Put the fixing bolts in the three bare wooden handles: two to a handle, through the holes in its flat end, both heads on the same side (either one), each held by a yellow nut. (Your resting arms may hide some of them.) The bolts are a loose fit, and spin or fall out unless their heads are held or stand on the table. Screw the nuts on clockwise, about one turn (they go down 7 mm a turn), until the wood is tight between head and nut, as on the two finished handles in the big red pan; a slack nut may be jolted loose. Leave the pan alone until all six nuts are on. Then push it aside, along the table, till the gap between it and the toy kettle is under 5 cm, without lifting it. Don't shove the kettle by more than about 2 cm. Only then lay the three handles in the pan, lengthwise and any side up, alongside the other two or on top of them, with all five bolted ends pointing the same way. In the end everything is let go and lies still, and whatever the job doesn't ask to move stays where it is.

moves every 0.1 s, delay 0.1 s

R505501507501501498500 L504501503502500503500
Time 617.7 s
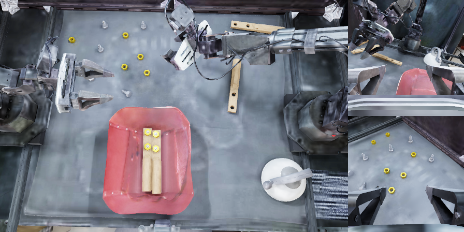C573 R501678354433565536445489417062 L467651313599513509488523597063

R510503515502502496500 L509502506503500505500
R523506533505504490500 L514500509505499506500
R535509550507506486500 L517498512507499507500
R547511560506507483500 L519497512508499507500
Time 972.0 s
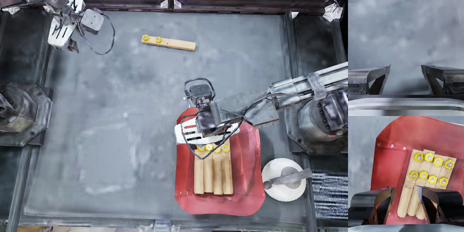C573 R521683286487599496403486480033 L437679357515599501526495597048

R481493578500475499505
R481495577501474499505
R481495578501474499505
R482495579501474499500
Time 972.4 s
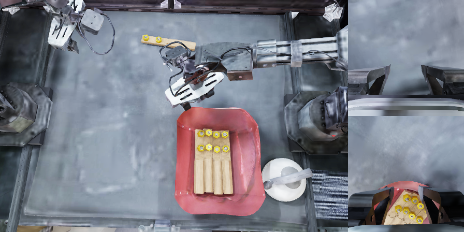C573 R516682316492599492418489444038 L437679357515599501526495597048

R482495580502474499500
R482495580502474500500
R482494580502473500500
R483494581503473500500
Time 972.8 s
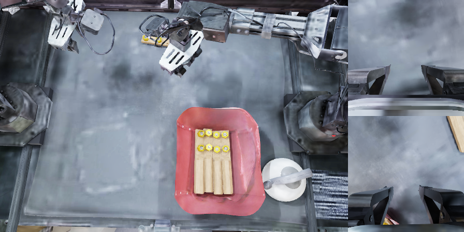C573 R513683340497600491440491421039 L437679357515599501526495597048

R483495581503474501505
R484496581503474502505
R487514565503480502500
R490531550503486502500
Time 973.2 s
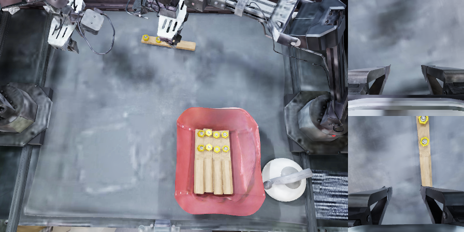C573 R508685367501600492470493405043 L437679357515599501526495597048

R493532527502492502500
R494523513502497503500
R496507506501499503500
R498500504
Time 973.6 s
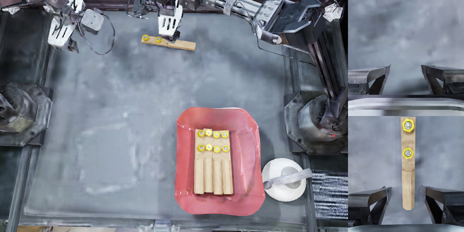C573 R507697376501600494480495402043 L437679357515599501526495597048

R499496503
R499495503
R499493503
R499493503
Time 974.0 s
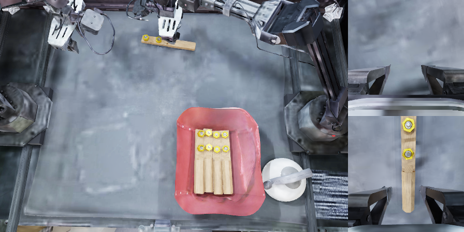C573 R507698376501600494480494402043 L437679357515599501526495597048

R499493502
R500494503
R500494503
R499494502
R499494501
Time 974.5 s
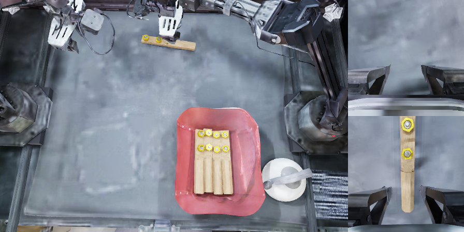C573 R507698377501600494480494402043 L437679357515599501526495597048

R498494501
R498496500
R498497500
R499497500
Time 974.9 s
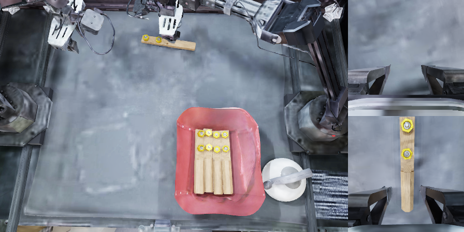C573 R507697377501600494480494402043 L437679357515599501526495597048

R499497500
hold
hold
hold
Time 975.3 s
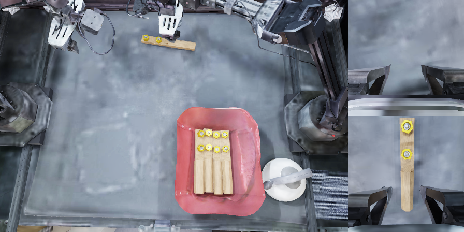C573 R507696377500600494480494402043 L437679357515599501526495597048

R499507500
R499513500
R500527500
R502540498
R504541497
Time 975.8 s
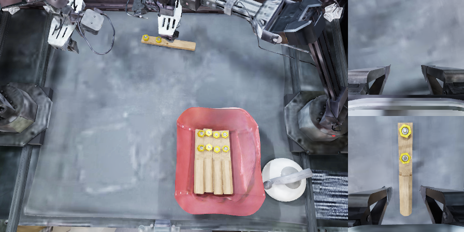C573 R505698378497600496480496402043 L437679357515599501526495597048

R506539497498500496500
R506528496498500496500
R506522495498500496500
R506518495498500497500
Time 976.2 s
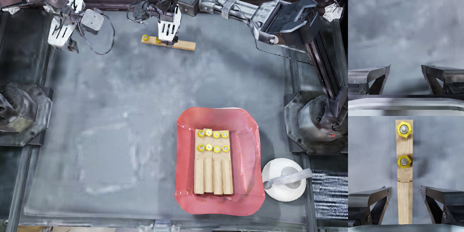C573 R505705378497600496480496402043 L437679357515599501526495597048

R506518495498500496500
R506516495498500496500
R506516495498500496500
R505512496498500497500
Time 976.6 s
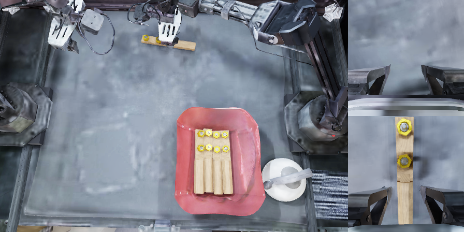C573 R506707378498600496480495402043 L437679357515599501526495597048

R503508497
R502504499
R501502500
hold
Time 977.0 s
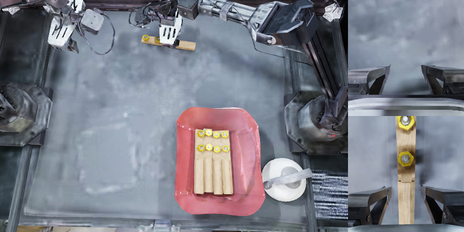C573 R507709378500600495480495402043 L437679357515599501526495597048

hold
hold
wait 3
R499500500501500501460
R499499500501500501460
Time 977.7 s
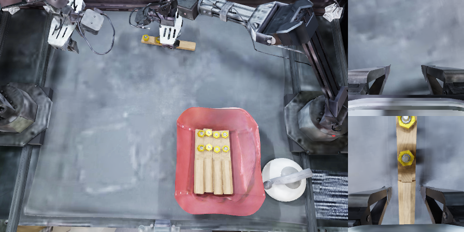C573 R507709377500600494480495402037 L437679357515599501526495597048

R500500500500500501471
R500499499500500500475
R500499499500500500475
R500499499500500500475
R500490500
R500481500
R501458495500503501490
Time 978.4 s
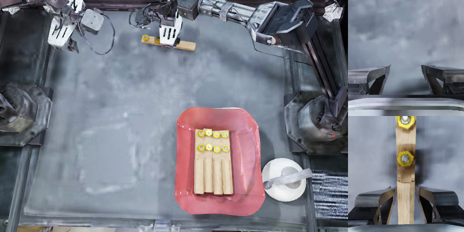C573 R507709377501600494480495402026 L437679357515599501526495597048

R501436491501505502490
R504427471502512503490
R507432452503517503490
R512442437502520502490
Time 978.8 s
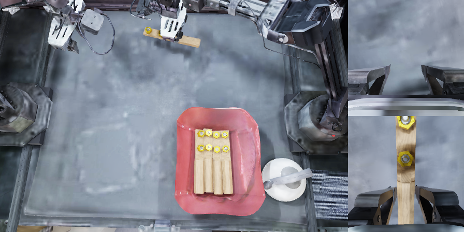C573 R510693371501600494468494405026 L437679357515599501526495597048

R515448433501521502490
R518457431501522501490
R521464431501524501490
R521476427500525501490
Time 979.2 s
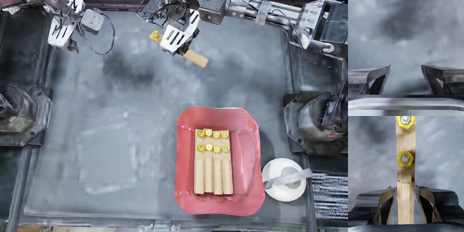C573 R514677347498600495442495419026 L437679357515599501526495597048

R522485425500525501490
R522493425500526500490
R522496424500526500490
R522498424501525500490
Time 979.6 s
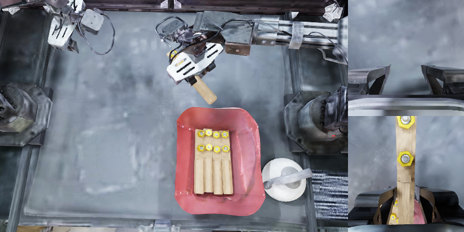C573 R521673320497600496417495445026 L437679357515599501526495597048

R522499425501525500490
R522499425501525500490
R522500426501526500490
R522505428501525500490
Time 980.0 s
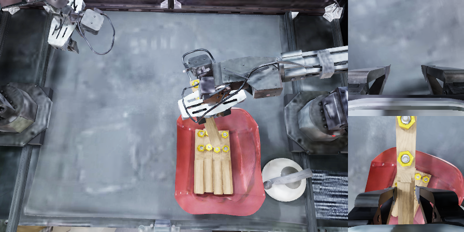C573 R528672293496600497403495478026 L437679357515599501526495597048

R522510429501524500490
R516528448501516499490
R510544468501509499490
R504546488501505498490
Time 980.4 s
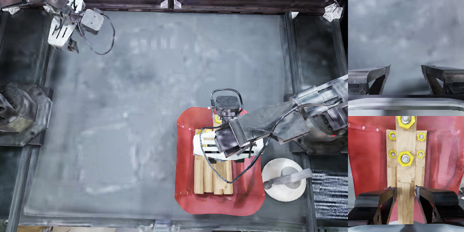C573 R533677270494600498400494504026 L437679357515599501526495597048

R501539497
R501524499
R502514501
R502509501
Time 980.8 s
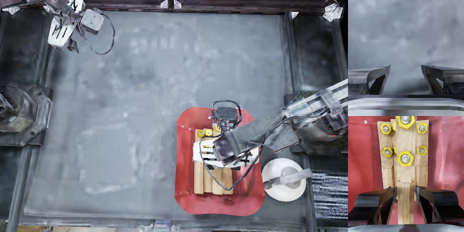C573 R534687268494600498401494508026 L437679357515599501526495597048

R502507500
R501506501
R502506500
R501505500
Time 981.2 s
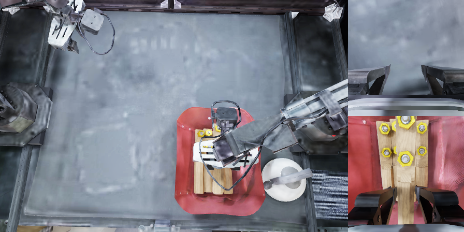C573 R534688268495600498400495508026 L437679357515599501526495597048

R500502500
hold
hold
hold
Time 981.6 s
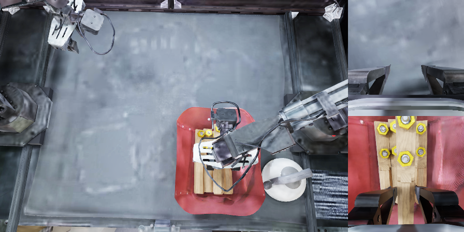C573 R534689268496600499400496508026 L437679357515599501526495597048

hold
hold
R498499499
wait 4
R500505500
R500511500501500501490
R500518500
R502524500
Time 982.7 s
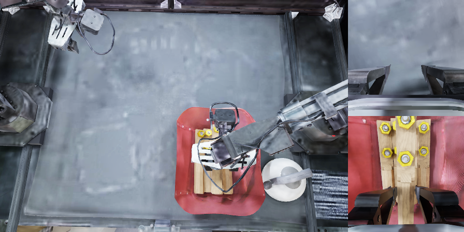C573 R533690268494600499400495508026 L437679357515599501526495597048

R503524501
R503523501
R503518501
R504515502
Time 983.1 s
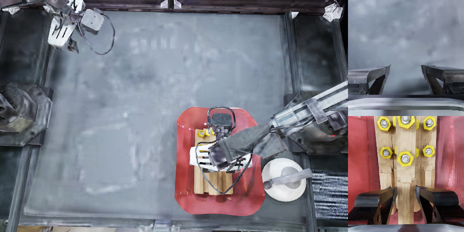C573 R532697268494600499400494508026 L437679357515599501526495597048

R505510502
R505506502
R505504502
R505504502
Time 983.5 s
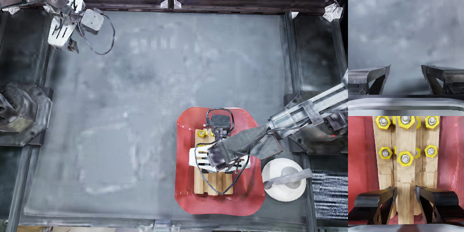C573 R532699268494600499400494508026 L437679357515599501526495597048

R505504502
R505504502
R504503501
R502501501
hold
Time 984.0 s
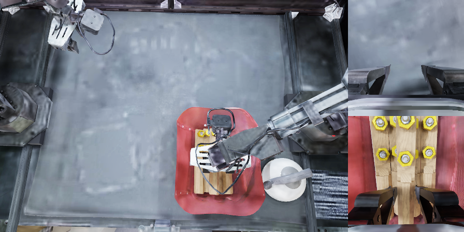C573 R533700268495600500400495508026 L437679357515599501526495597048

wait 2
R501500500500500500514
R500500500499500500507
R500500500499499500505
hold
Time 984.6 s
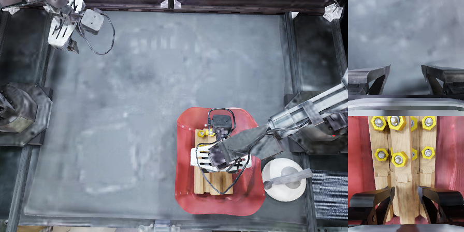C573 R533700268495600500400495508034 L437679357515599501526495597048

R500492501
R500485501
R499471500
R497460499
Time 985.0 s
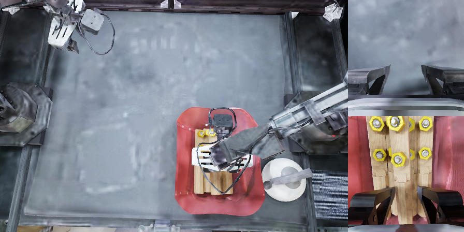C573 R534698268497600500400497507033 L437679357515599501526495597048

R495442499
R496430501
R500439522
R504454545
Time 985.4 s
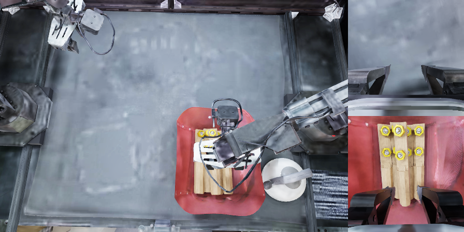C573 R535678270497600500400497505033 L437679357515599501526495597048

R505474565500502502507
R508488574500503501508
R511496576500502500509
R512498576500502500505
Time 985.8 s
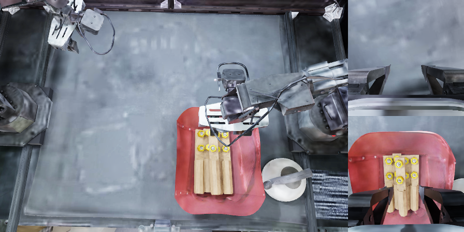C573 R538672293496600499400496506042 L437679357515599501526495597048

R513499572500502500507
R512499568500502500505
R509499551
R506499536
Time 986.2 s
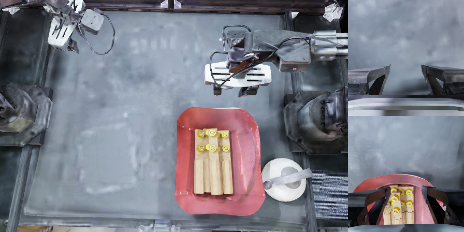C573 R542672314496600499400496507048 L437679357515599501526495597048

R502499517
R501499507
R500499503
R499499502
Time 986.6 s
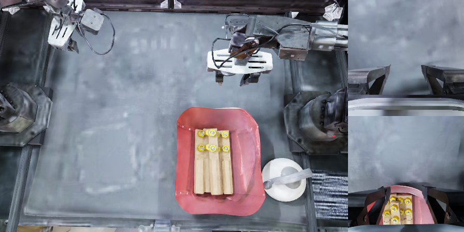C573 R544672320496600499400496508048 L437679357515599501526495597048

R500499502
R499499502
R499499502
hold
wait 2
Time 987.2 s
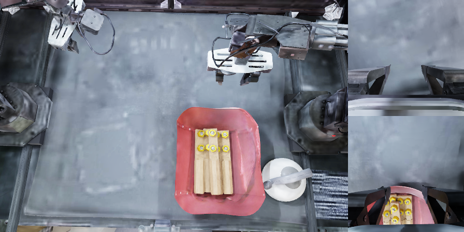C573 R544672321496600499400496508048 L437679357515599501526495597048

hold
hold
hold
hold
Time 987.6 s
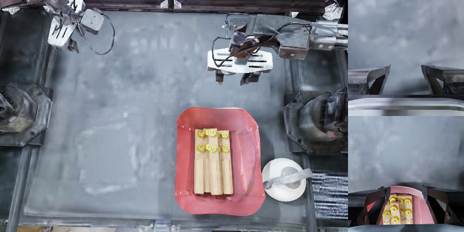C573 R544672321496600499400496508048 L437679357515599501526495597048

hold
hold
hold
hold
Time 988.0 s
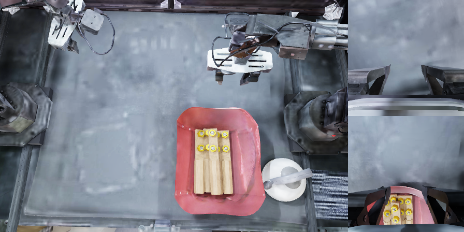C573 R543672321495600499400495508048 L437679357515599501526495597048

hold
hold
hold
hold
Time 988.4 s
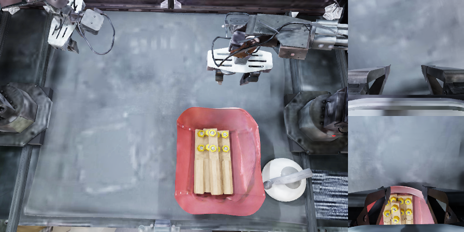C573 R543672321495600499400495508048 L437679357515599501526495597048

done
